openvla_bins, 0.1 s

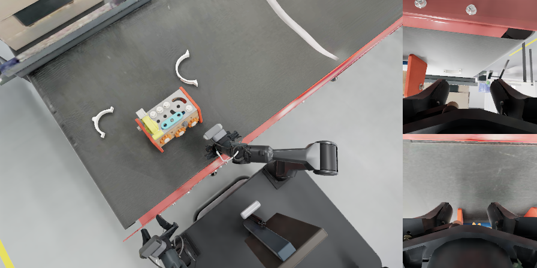R 60 35 937, -32 -13 94, -77 61 -18, 51. L -193 358 849, -58 -52 63, -72 68 -10, 55. Camera 1021, 1 -23 -97

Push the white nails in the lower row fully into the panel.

done
